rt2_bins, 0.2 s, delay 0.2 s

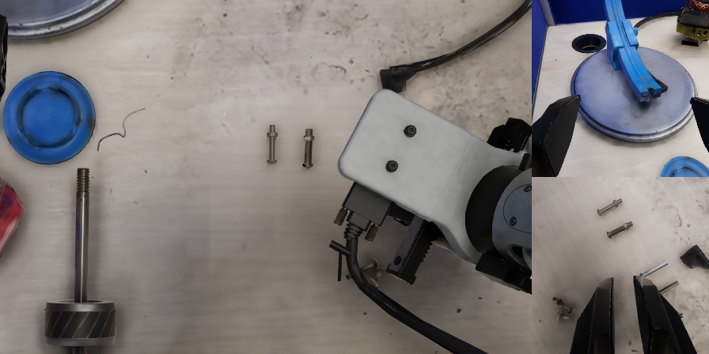R 207 -48 41, 19 52 -83, 89 -44 -7, 12. L 286 224 92, 93 -21 -31, -22 -98 2, 82. Camera 172 -2 694, 5 4 -100, 5 -100 -4

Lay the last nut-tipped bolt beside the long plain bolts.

0 125 130 128 102 129 196 216 128 128 128 128 128 128 0
